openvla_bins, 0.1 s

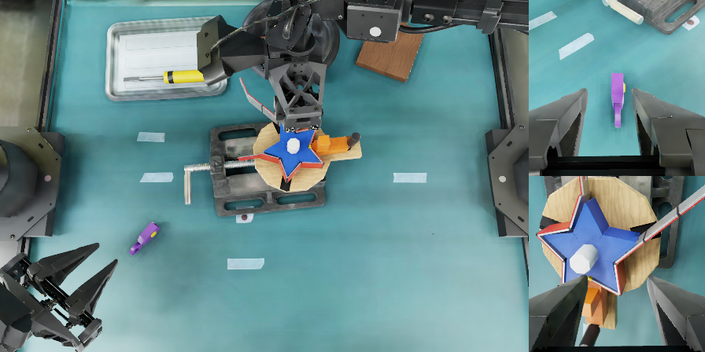R 40 -94 562, 0 43 90, -10 -90 43, 41. L -240 121 568, 54 -58 61, 79 60 -14, 33. Camera 674, -2 -23 -97

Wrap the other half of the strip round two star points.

123 122 131 133 119 102 86 128 128 128 128 128 128 114
